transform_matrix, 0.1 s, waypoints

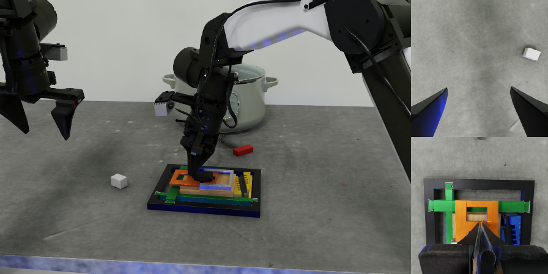R 319 44 41, 1 25 -97, 100 -4 0, 0. L 283 296 121, 26 0 -97, -16 -99 -5, 77. Camera -338 -46 368, 93 9 -37, 10 -99 0
right matrix: 0.040 0.999 0.006 0.319 0.966 -0.040 0.254 0.044 0.254 -0.004 -0.967 0.041; gripper: 0.000
left matrix: 0.953 -0.156 0.258 0.283 -0.163 -0.987 0.004 0.296 0.254 -0.045 -0.966 0.121; gripper: 0.077

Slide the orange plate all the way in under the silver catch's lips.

right matrix: 0.040 0.999 0.002 0.318 0.965 -0.039 0.257 0.033 0.257 -0.009 -0.966 0.039
left matrix: 0.954 -0.151 0.259 0.282 -0.158 -0.987 0.006 0.295 0.255 -0.047 -0.966 0.121; gripper: 0.076
